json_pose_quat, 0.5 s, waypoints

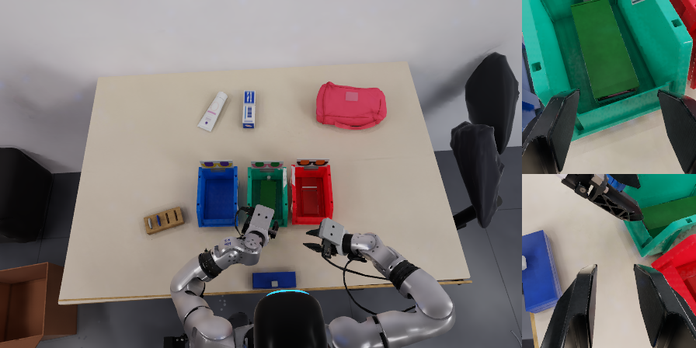R 250 -87 125, 23 81 -54, 95 -30 -5, 27. L 320 28 76, 72 -24 -66, -34 -94 -3, 57. Camera 33 38 1035, 41 0 -91, 0 -100 0
{"right": {"position": [0.250, -0.087, 0.125], "rotation": [0.303, -0.714, -0.508, -0.374], "gripper": 0.027}, "left": {"position": [0.320, 0.028, 0.076], "rotation": [0.057, 0.896, -0.162, 0.410], "gripper": 0.057}}

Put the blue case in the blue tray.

{"right": {"rotation": [0.303, -0.714, -0.509, -0.375]}, "left": {"position": [0.262, 0.045, 0.075], "rotation": [0.156, 0.823, -0.425, 0.342], "gripper": 0.063}}
